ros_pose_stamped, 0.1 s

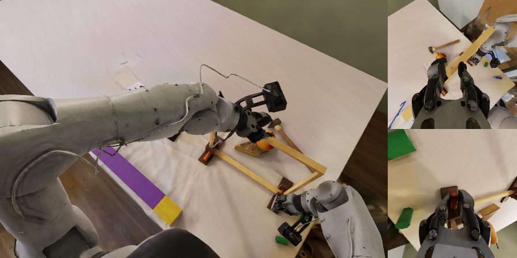R 493 -117 32, -20 35 -91, -11 92 38, 15. L 539 62 349, 62 -53 -58, -65 -76 0, 25. Camera 177 17 868, 38 33 -86, 66 -75 0
right_pose: {position: {x: 0.4926, y: -0.1168, z: 0.0325}, orientation: {x: 0.076, y: -0.975, z: -0.188, w: 0.090}}
right_gripper: {position: 0.0150}
left_pose: {position: {x: 0.5388, y: 0.0616, z: 0.3494}, orientation: {x: 0.834, y: -0.307, z: 0.431, w: 0.157}}
left_gripper: {position: 0.0254}

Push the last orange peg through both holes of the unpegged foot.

right_pose: {position: {x: 0.4918, y: -0.1139, z: 0.0324}, orientation: {x: 0.077, y: -0.975, z: -0.189, w: 0.091}}
right_gripper: {position: 0.0000}
left_pose: {position: {x: 0.5407, y: 0.0612, z: 0.3563}, orientation: {x: 0.831, y: -0.305, z: 0.437, w: 0.160}}
left_gripper: {position: 0.0256}
